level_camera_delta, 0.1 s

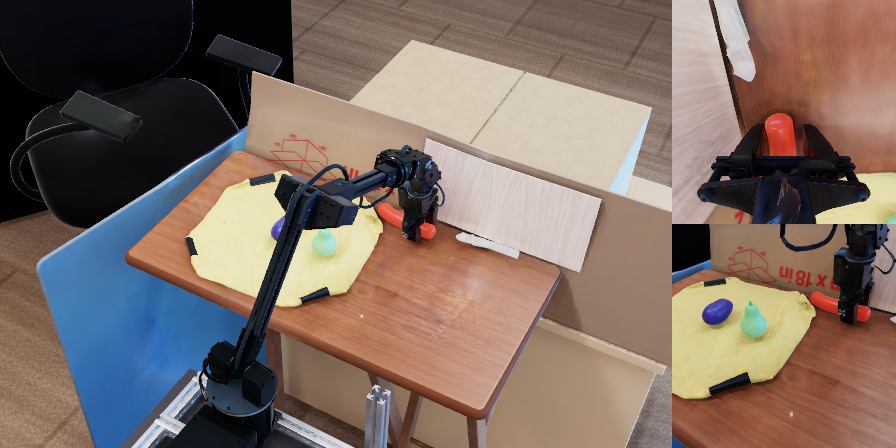R 149 968 1074, 10 99 12, -59 16 -79, 36. Camera 987, 0 67 75, 100 0 0

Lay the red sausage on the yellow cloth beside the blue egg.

R499501501501500501487
